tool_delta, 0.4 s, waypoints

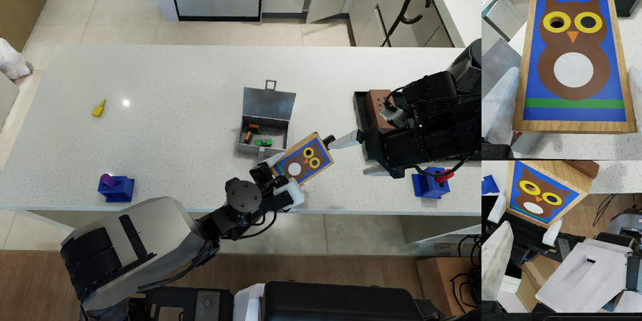R 219 483 233, -60 79 12, 75 61 -26, 97. L 105 533 226, 70 20 69, 53 49 -69, 76. Camera 691, 0 90 43, 100 0 0

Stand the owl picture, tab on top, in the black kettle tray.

R512488510502490532501 L500500500500500500460
